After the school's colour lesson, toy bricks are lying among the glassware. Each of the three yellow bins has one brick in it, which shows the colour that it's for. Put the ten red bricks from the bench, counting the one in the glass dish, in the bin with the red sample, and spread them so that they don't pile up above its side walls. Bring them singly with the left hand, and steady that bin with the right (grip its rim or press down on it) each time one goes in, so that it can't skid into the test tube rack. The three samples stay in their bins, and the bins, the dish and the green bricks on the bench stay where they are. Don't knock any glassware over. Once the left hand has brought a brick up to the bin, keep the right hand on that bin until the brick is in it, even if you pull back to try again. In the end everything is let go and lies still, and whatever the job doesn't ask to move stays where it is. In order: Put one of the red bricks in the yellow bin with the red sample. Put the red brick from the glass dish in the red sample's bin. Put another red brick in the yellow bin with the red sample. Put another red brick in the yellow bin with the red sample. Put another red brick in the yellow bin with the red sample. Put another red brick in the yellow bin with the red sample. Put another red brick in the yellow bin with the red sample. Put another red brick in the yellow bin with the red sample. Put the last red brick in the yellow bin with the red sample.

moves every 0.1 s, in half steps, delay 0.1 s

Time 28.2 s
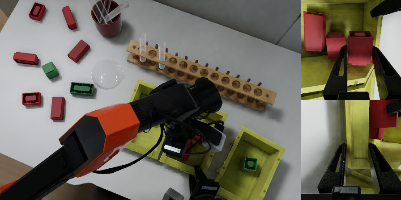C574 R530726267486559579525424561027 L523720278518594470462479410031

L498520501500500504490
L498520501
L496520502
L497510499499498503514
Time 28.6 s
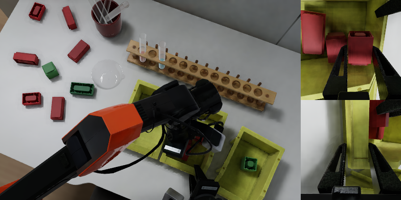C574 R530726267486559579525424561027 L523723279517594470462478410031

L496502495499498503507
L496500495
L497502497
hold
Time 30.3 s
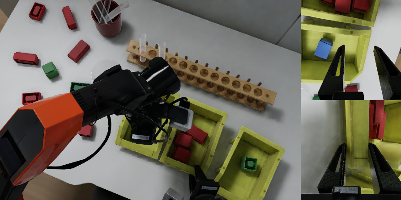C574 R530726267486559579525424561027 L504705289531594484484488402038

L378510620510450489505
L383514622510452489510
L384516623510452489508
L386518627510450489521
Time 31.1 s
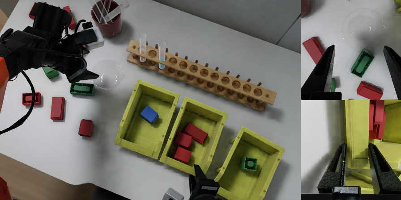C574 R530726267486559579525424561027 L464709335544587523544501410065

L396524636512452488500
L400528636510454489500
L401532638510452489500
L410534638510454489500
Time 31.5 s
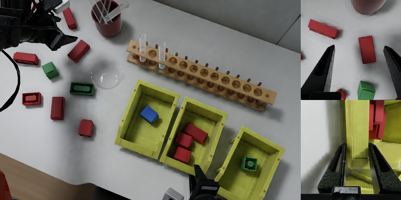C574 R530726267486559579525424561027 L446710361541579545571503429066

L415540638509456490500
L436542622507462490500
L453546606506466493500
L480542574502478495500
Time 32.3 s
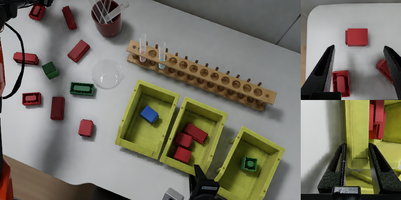C574 R530726267486559579525424561027 L431717396528571565592500461066

L499508503
L498506501
L499506498
L499504498
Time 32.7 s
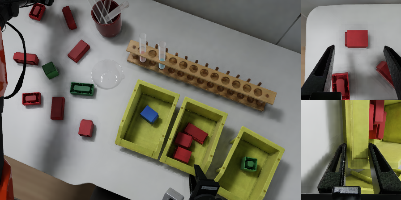C574 R530726267486559579525424561027 L432718397527571565592500461066

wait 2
L502518510
L507532521
L511548524
L512560521
L509556516
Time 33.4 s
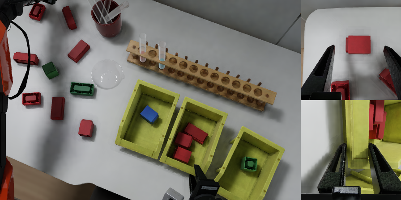C574 R530726267486559579525424561027 L433722400527570566592501461066

L508550514
L504536509
L503526507
L502516504500500500465
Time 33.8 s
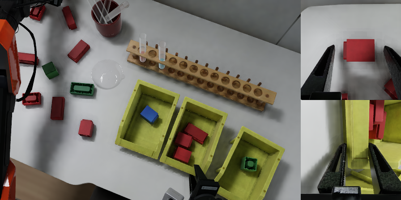C574 R530726267486559579525424561027 L434729403527571565592500461066

L501508502502500499465
L500502500500500500477
L499500498498500501490
L500500500500500500490
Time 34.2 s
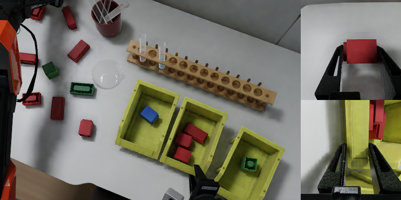C574 R530726267486559579525424561027 L434730403527571565592500461042

L500502500500502500490
hold
hold
hold
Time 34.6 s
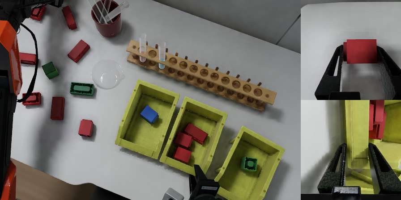C574 R530726267486559579525424561027 L434730403527571565592500461042

hold
L498470501506500499490
L498440501511500500490
L489400485508504499490
L482366473506506499490
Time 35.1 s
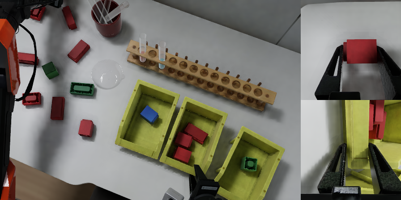C574 R530726267486559579525424561027 L434727402528570565592500460042

L468368438507516501490
L462386405510526502490
L476418371502530504490
L491430355499532503490
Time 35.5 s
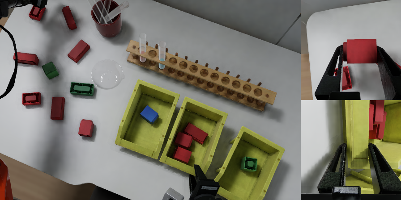C574 R530726267486559579525424561027 L431711389537569562585502447042

L524438352499534503490
L547446355501536502490
L570458356498536501490
L580466360496536502490
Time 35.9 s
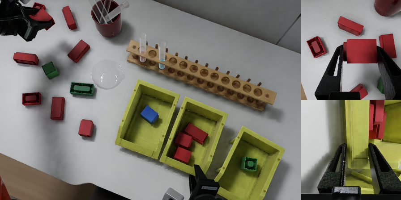C574 R530726267486559579525424561027 L435705361549572549569501428042

L593472365496538502490
L600476370497540499490
L607482376498540501490
L609488380496540502490
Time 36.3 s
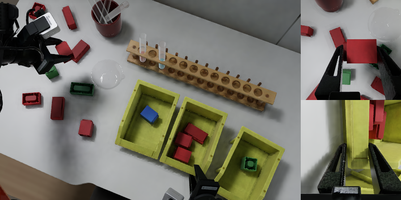C574 R530726267486559579525424561027 L452702336559574532549499413042

L614492382496540502490
L618496387496540502490
L624498390496540502490
L629498395496542502490
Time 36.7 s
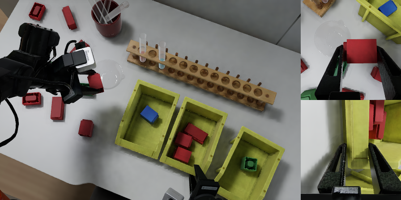C574 R530726267486559579525424561027 L473702315564576514526495403042

L631500396496542502490
L632500398496542500490
L635506401496544500490
L635510405496542502490
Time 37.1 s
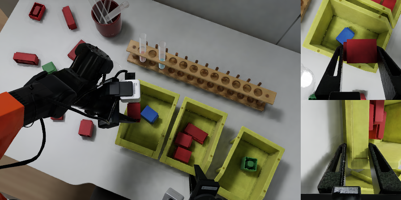C574 R530726267486559579525424561027 L497701297565576495499493400042

L638514413497542503490
L638518417495542504490
L623522437495536502490
L604526454495528502490
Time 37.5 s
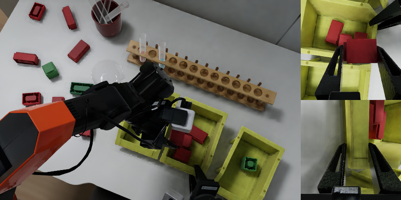C574 R530726267486559579525424561027 L522701281561576477473492404042

L571526477497518503490
L548522494499512503490
L522518501499506503490
L513510505
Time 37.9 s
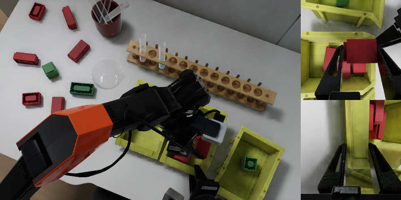C574 R530726267486559579525424561027 L535705277557576469462490408042

L503504503
hold
hold
hold
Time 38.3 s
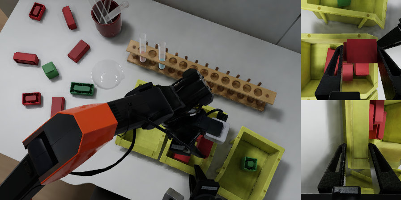C574 R530726267486559579525424561027 L535706278556577468462490408042

L502510499
L502522499
L499540498
L497552499
L497562497
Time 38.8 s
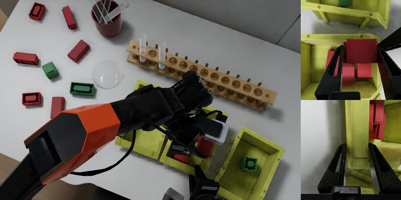C574 R530726267486559579525424561027 L536710278557576469462491408042

L497562499
L495546498
L497538499
L498534501
